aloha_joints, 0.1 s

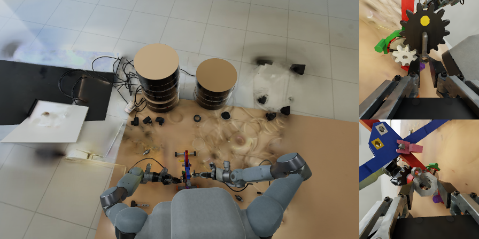R joints -4 43 -106 89 124 8 -30, 264 -55 131, 16 84 -52, 10 -54 -84, 42. L joints 43 -60 41 -39 -57 -13 79, 232 45 92, -18 -97 -16, -72 2 70, 16. Camera 66 52 1517, 40 -2 -92, -5 -100 0
[0.755, -1.048, 0.708, -0.688, -1.003, -0.222, 1.387, 0.16, -0.076, 0.743, -1.846, 1.560, 2.170, 0.147, -0.529, 0.41]

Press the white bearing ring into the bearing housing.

[0.755, -1.048, 0.708, -0.688, -1.003, -0.222, 1.387, 0.00, -0.076, 0.741, -1.842, 1.558, 2.171, 0.148, -0.528, 0.00]
